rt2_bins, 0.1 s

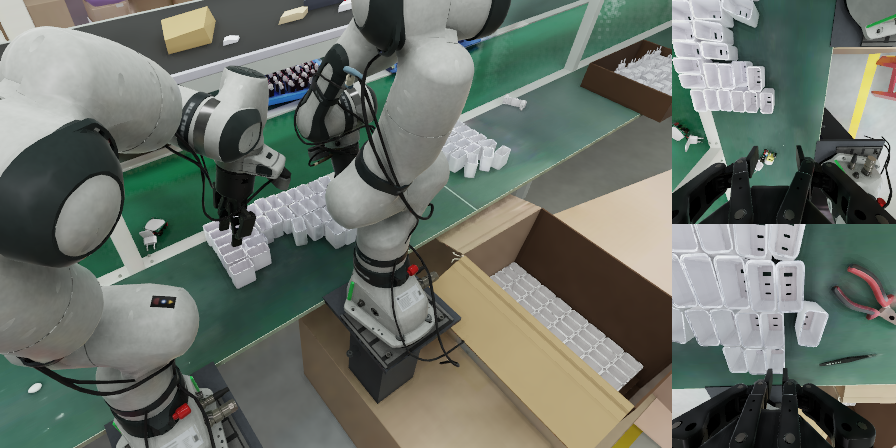R 211 -356 94, -36 0 -93, -3 -100 1, 18. L 201 -5 209, -1 26 -97, -100 0 1, 55. Camera -465 197 901, 57 -41 -71, -58 -81 0

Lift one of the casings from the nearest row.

0 128 127 126 128 128 128 203 128 128 128 128 128 128 94
